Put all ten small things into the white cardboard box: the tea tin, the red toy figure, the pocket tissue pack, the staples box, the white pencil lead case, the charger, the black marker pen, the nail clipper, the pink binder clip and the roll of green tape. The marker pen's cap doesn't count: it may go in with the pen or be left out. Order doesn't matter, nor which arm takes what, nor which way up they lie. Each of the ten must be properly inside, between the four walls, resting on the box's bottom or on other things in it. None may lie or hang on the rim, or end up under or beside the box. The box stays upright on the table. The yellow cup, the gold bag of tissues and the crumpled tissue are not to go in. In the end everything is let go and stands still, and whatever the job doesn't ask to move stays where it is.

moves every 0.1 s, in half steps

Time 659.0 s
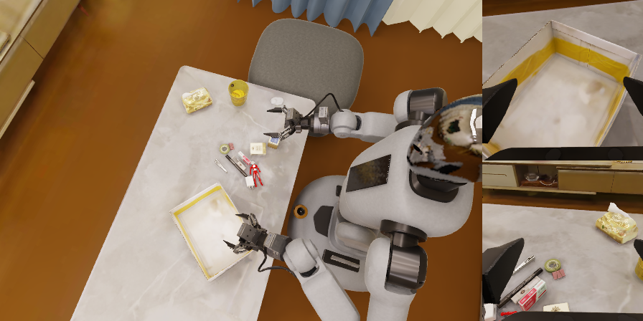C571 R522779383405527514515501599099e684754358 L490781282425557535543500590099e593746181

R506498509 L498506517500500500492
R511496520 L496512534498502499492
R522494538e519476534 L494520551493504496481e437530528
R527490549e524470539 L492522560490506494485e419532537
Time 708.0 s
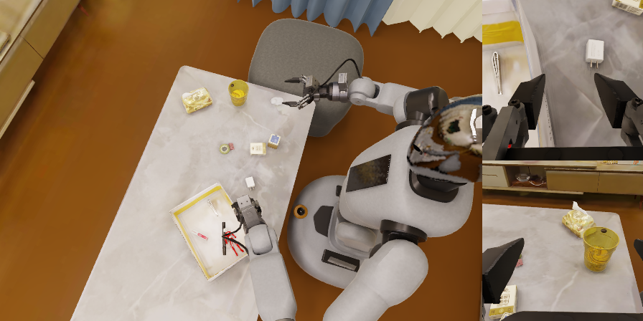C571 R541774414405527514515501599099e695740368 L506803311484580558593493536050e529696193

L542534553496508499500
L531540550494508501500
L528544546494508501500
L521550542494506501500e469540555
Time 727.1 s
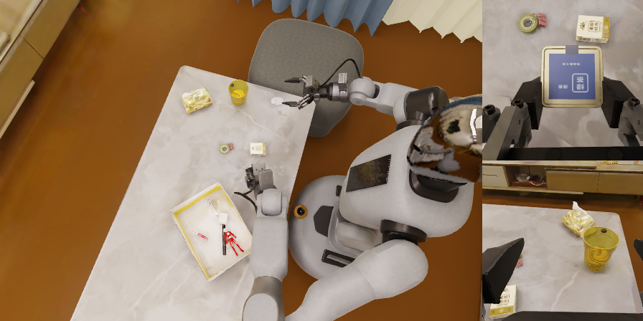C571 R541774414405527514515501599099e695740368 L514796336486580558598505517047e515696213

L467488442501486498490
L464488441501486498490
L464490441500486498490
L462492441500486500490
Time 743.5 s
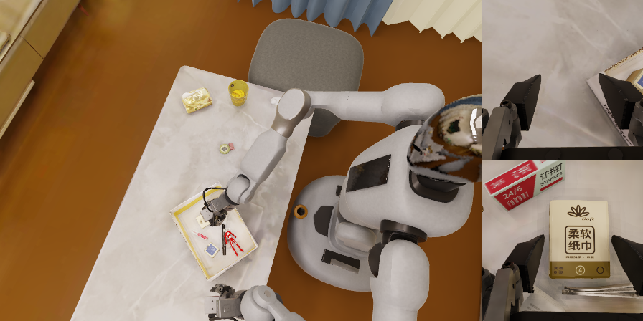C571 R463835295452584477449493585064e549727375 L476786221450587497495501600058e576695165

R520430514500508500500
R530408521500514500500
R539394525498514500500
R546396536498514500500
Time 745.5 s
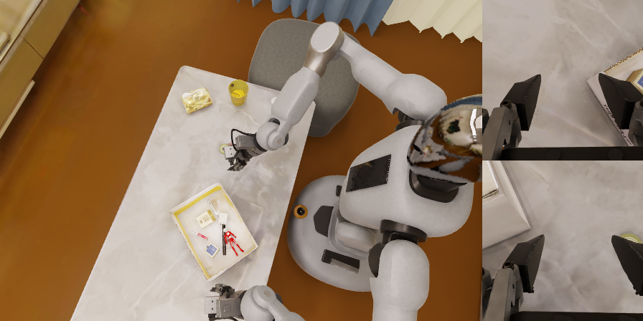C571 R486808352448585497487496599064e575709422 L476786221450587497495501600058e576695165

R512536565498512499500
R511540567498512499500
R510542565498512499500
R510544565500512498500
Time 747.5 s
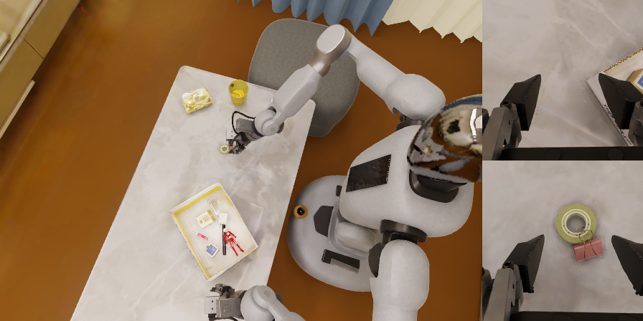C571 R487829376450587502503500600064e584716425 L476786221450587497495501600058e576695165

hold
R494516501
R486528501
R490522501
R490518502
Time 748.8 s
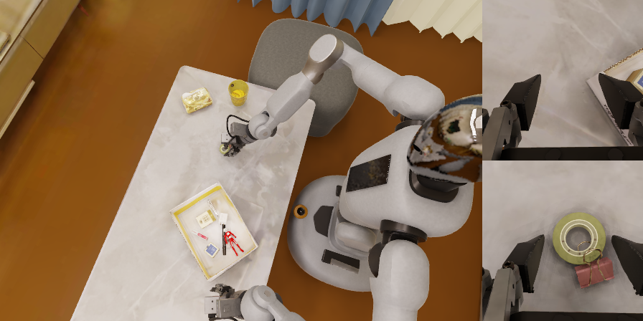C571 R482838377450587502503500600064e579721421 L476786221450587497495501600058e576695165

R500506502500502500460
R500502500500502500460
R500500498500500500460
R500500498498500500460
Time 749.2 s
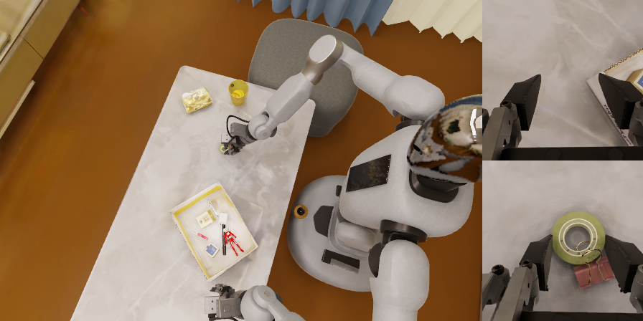C571 R482839377450587502504500600047e579721420 L476786221450587497495501600058e576695165

R500500498498500500460
R500500502500500500460
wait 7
R484494494
R470488487
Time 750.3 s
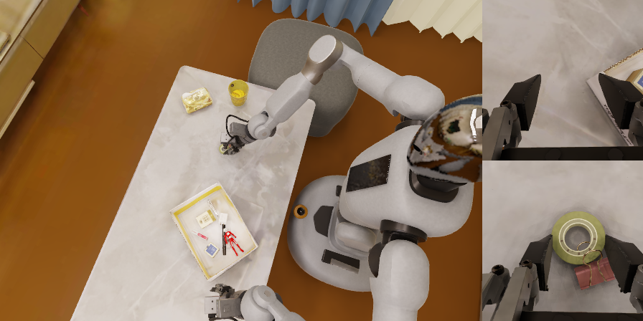C571 R480838376450587502504500600047e578720420 L476786221450587497495501600058e576695165

R463458476499496502490
R466430471499494504490
R479406458500488506490
R494396442498482507490
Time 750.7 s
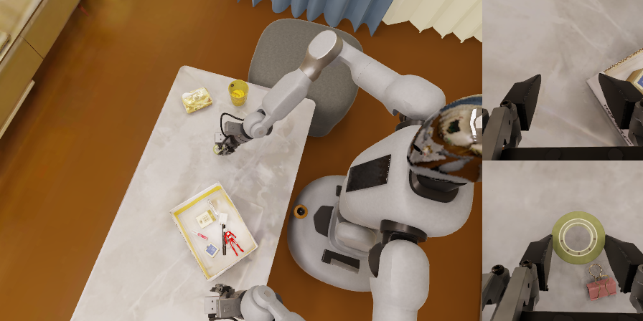C571 R475825370448585499498500600047e576716421 L476786221450587497495501600058e576695165

R499408432498482507490e510476514
R499424430499486504490e501486504
R500442428499486502490
R497450431499486502490
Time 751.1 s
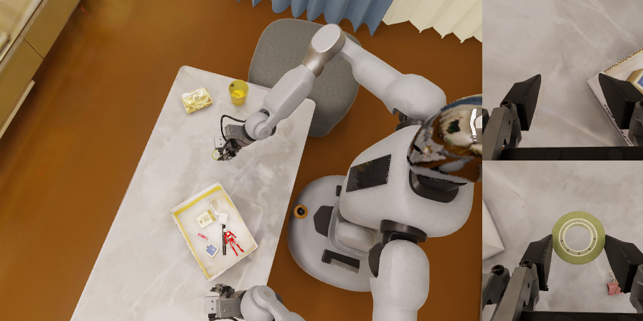C571 R475812360446584494489500599047e576712422 L476786221450587497495501600058e576695165

R497456431499488502490
R498460428499488502490
R499466424499488502490
R499470424500488502490
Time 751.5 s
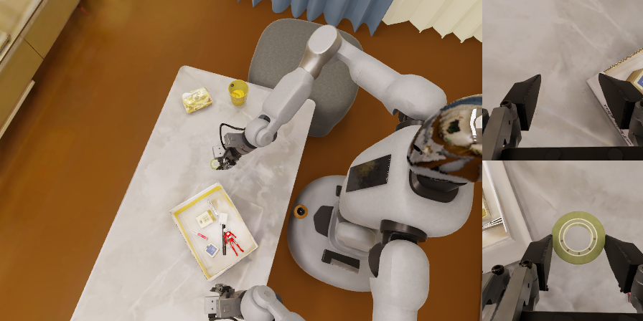C571 R475805347446583490482500598047e572710420 L476786221450587497495501600058e576695165

R499474424500486500490e460478473
R497476422500486500490e457476470
R496484427500488500490
R500492426500488500490
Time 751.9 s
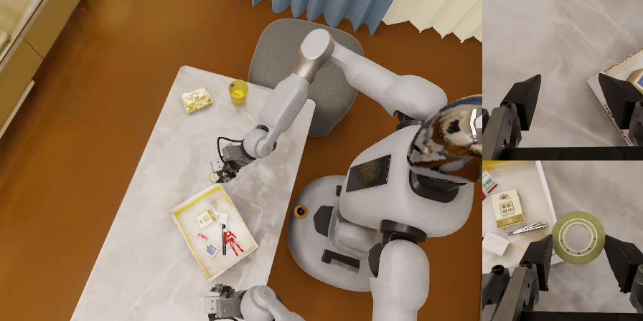C571 R475800330447583484472501596047e564707413 L476786221450587497495501600058e576695165

R496498429502488500490
R496502427501488498490e458488455
R494508429501490498490e457488451
R492514434501490498490
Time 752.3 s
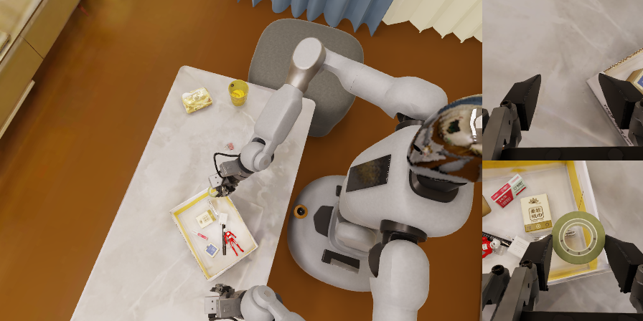C571 R474801316450584481464500593047e556707404 L476786221450587497495501600058e576695165

R490528436501490498490
R489536439501488498490
R489548447501488496490
R485554456501490496490e472508445
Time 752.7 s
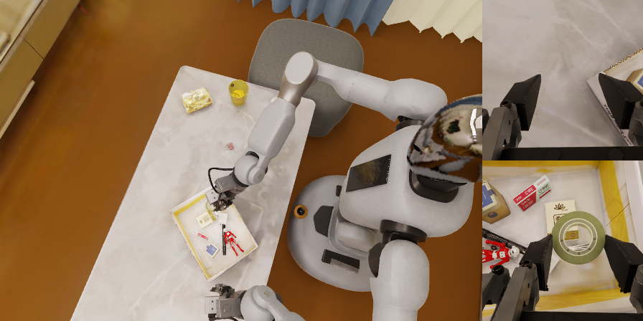C571 R472807305453585477457501590047e551710395 L476786221450587497495501600058e576695165

R481560468503490495490e474510445
R481562474503490495490
R481562482503492495490
R485556489503492495490
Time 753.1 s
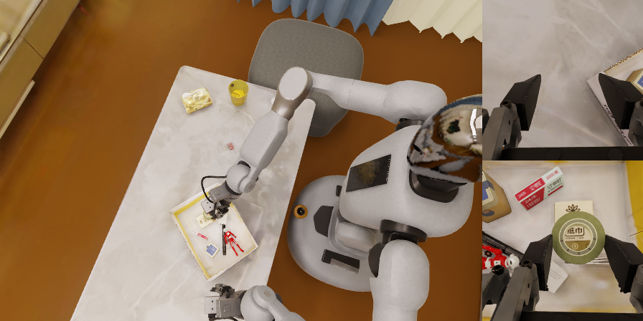C571 R468820298458587474450502587047e547713385 L476786221450587497495501600058e576695165

R488546493501494498490
R491524498
R497522497501498498490
R496520491
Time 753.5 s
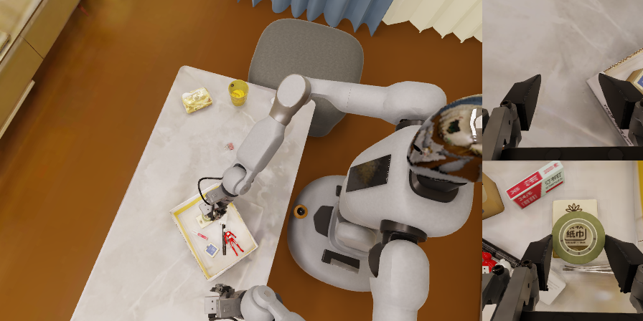C571 R466825297460588473448502586047e546715381 L476786221450587497495501600058e576695165

R497524495
R497520497500498500490
R497516495
R497516495500498498490
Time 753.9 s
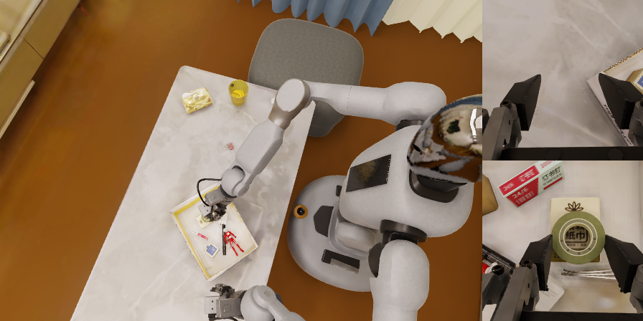C571 R466829297461588473448502585047e546717378 L476786221450587497495501600058e576695165

R498516492
R497514497
R501510498502498500514
R501506498502498500513
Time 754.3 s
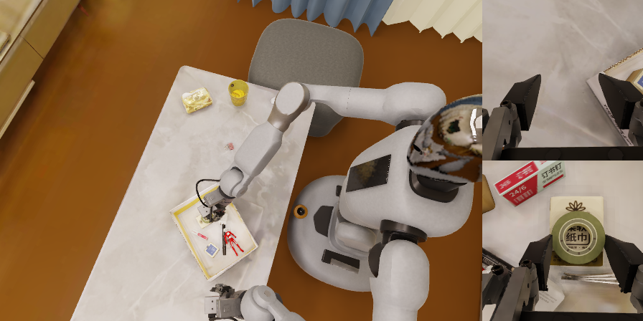C571 R465831296462588473447503585052e545718376 L476786221450587497495501600058e576695165

R501502496500498500511
R501500496
hold
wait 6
R505484503
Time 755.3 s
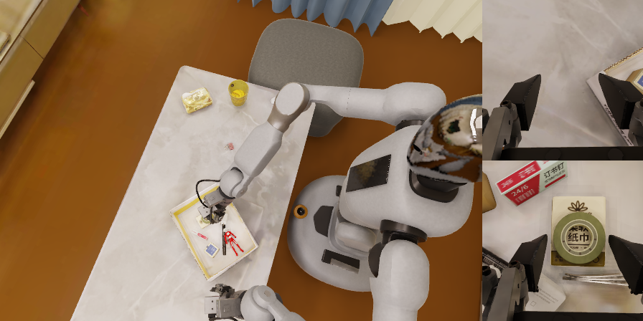C571 R465832296462588473446503584059e545718376 L476786221450587497495501600058e576695165

R510468506500502502500
R520436515500504506500
R532414519499506511500
R539408525497506513500
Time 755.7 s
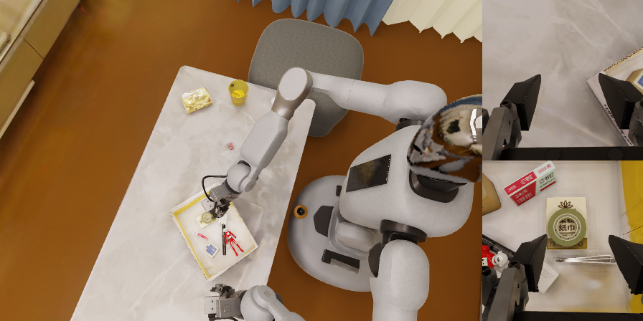C571 R468821301456587476450499586059e547713385 L476786221450587497495501600058e576695165

R550412527497504511500
R548432533496504507500
R539446533495504505500
R536462543497504505500
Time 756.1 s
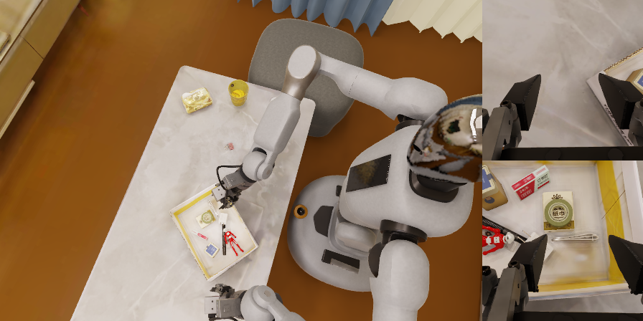C571 R476807308450583476453497588059e553707400 L476786221450587497495501600058e576695165

R533466547497504505500
R528476555499504504500
R528486561499504504500
R524496564499506504500
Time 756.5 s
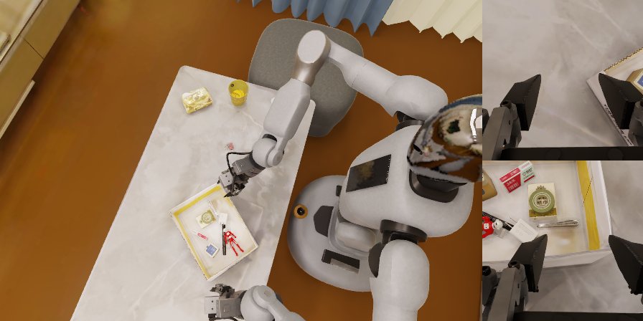C571 R481802319446581477456497590059e561704410 L476786221450587497495501600058e576695165

R523500566499506502500
R521506565499504502495
R517510566499504502495
R519516565500506500494
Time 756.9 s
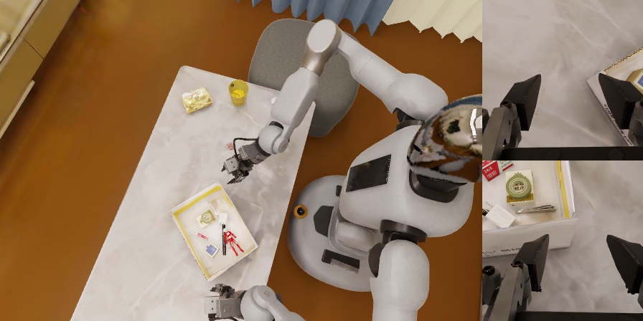C571 R485803334443579478460496592055e571702420 L476786221450587497495501600058e576695165

R517518566500506500500
R516522564498506500500e550514533
R517526566498506500500e551518530
R516528562498506499500
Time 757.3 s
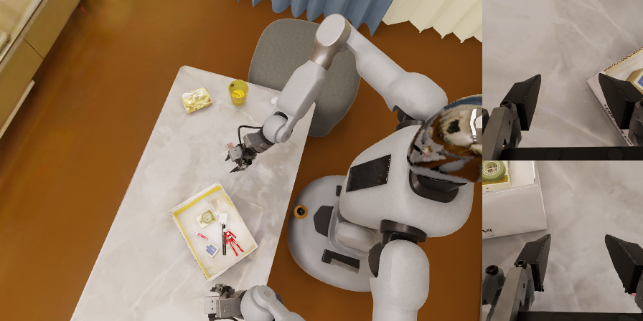C571 R487807345442579479463497593053e579704426 L476786221450587497495501600058e576695165

R509526562498506499500
R513532567500506498500
R513536569501508498500
R515536566501508498500e537516515
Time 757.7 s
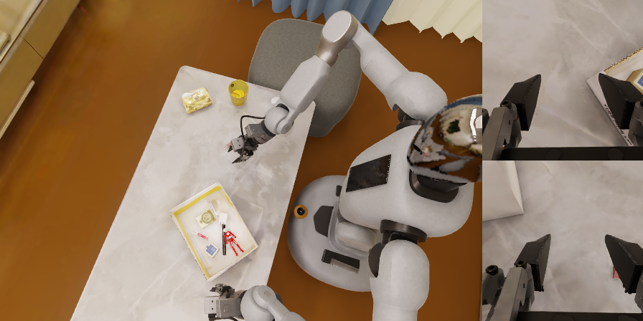C571 R490813358441579481466498594053e586704430 L476786221450587497495501600058e576695165

R514536564500506498500e539518515
R514538564499506496500
R512536563499508496500
R508522541500506498500
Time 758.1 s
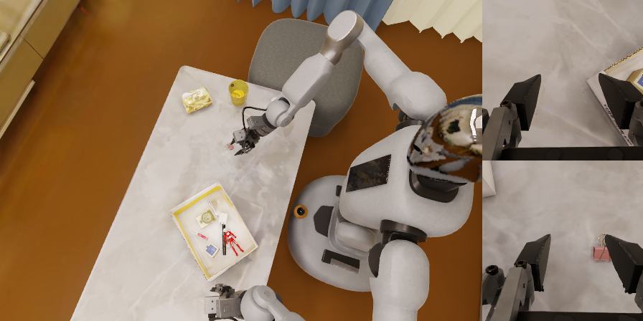C571 R492820369442580483470499595053e591707432 L476786221450587497495501600058e576695165

R511524536501504496500
R509524535
R511528543501504498500
R509518529
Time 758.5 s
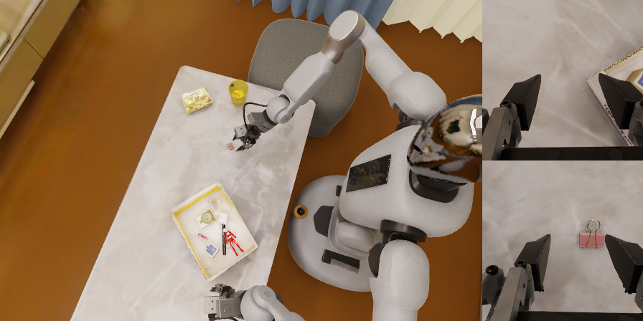C571 R494824375443581484472499596053e593707432 L476786221450587497495501600058e576695165

R507516519
R504516517500502498500e511512501
R506520523e511512501
R502512518
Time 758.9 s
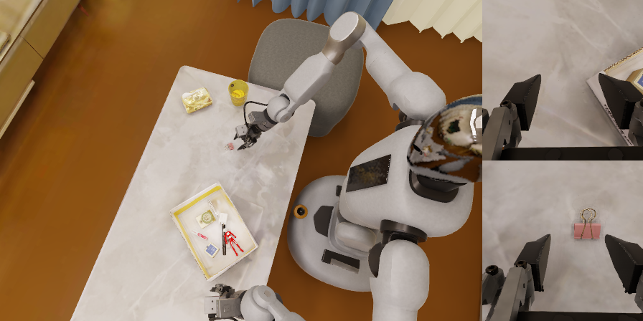C571 R495827378444581484472500596053e594709432 L476786221450587497495501600058e576695165

R500508516
R502510516500502500500
R502512518
R504512516
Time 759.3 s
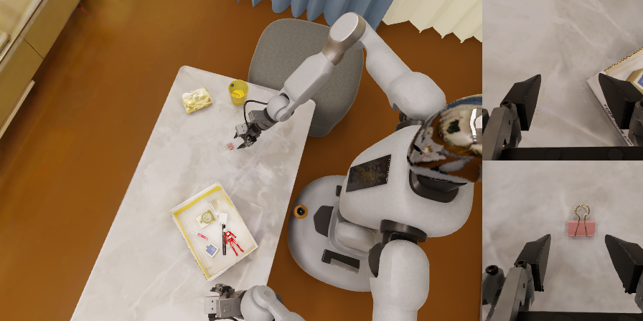C571 R495828380444581484472500596053e595709432 L476786221450587497495501600058e576695165

R503508512
R504504507
R501502506
R501502506
R501502504
R503500503
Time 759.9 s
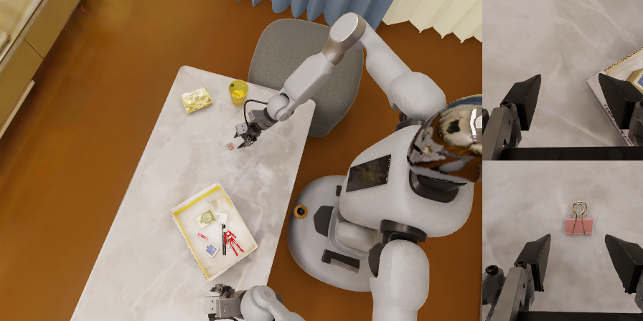C571 R495829381444581484473500596053e595709432 L476786221450587497495501600058e576695165

R501500504
hold
hold
hold
R491512498500502498500
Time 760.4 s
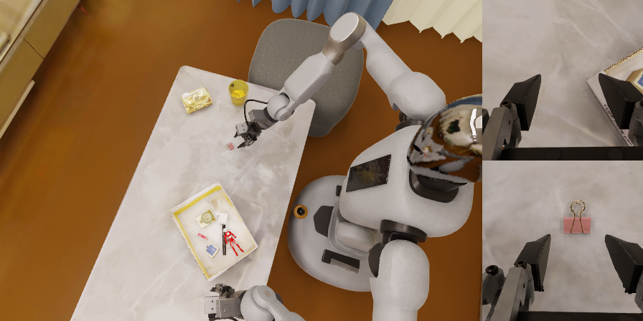C571 R495830381444582484473500596053e595710432 L476786221450587497495501600058e576695165

R484524496
R486518493
R485516498
R483516496
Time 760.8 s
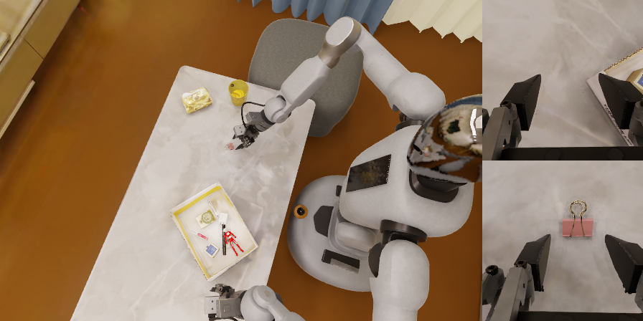C571 R493834381445582485474500596053e592712431 L476786221450587497495501600058e576695165

R484516494
R486514495
R489512497
R489510497
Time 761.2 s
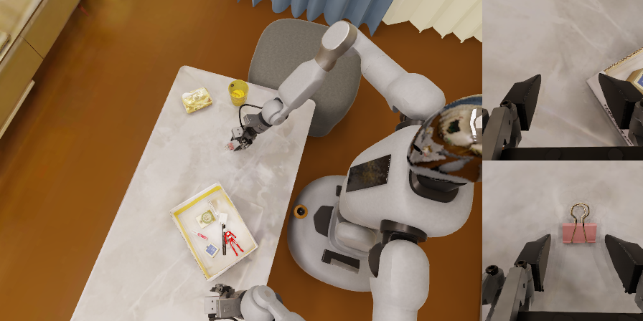C571 R491837380445582485474500596053e589714429 L476786221450587497495501600058e576695165

R489510497
R487510497
R491506496
R493500498500500500460
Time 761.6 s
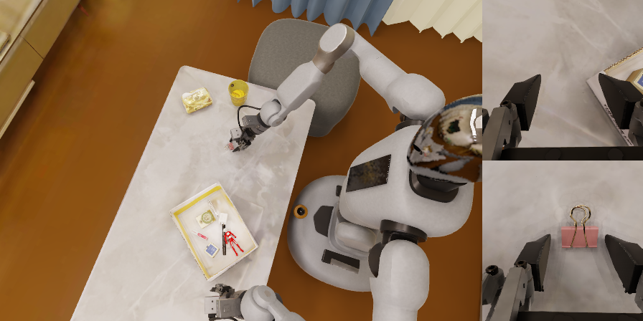C571 R490839380445582485474500596048e588715428 L476786221450587497495501600058e576695165

R495498497500500500460
R498500499500500500460
R498500500500500500470
R498500500500500500470
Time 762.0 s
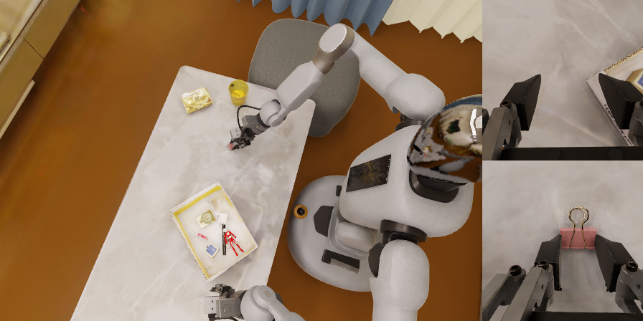C571 R489839379445582485474500596031e588715428 L476786221450587497495501600058e576695165

R500500498500500500470
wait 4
R501482498
R501464496
R495432481499496504490
R493410463500494506490
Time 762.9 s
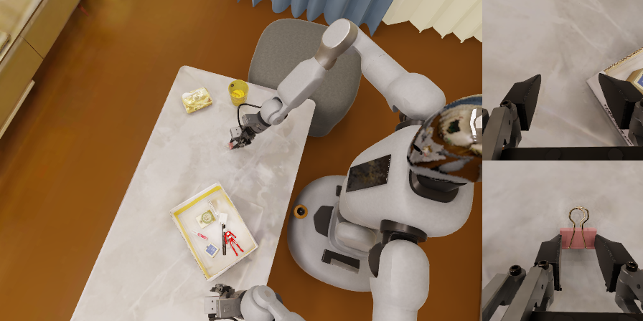C571 R489830377445582485472499596031e589712429 L476786221450587497495501600058e576695165

R488412445498492507490
R486422436498492507490e507490504
R487440441499494504490e500500500
R487448441499494502490
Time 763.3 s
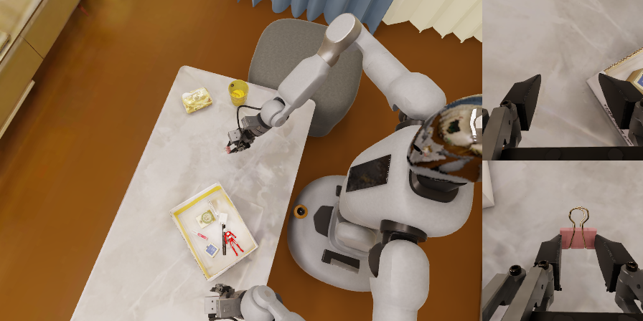C571 R487817366443580482468499595031e589709430 L476786221450587497495501600058e576695165

R487456441499494502490
R482456438499494504490
R484462438499494502490
R483462434499494502490
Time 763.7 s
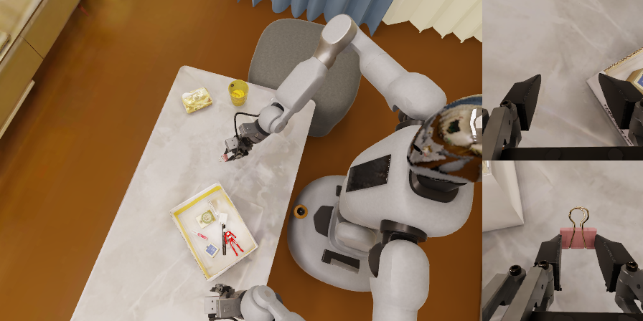C571 R484809355443579479465499594031e585708428 L476786221450587497495501600058e576695165

R481464435499494504490
R481466435499494502490
R482472437500494502490
R478472436500494502490
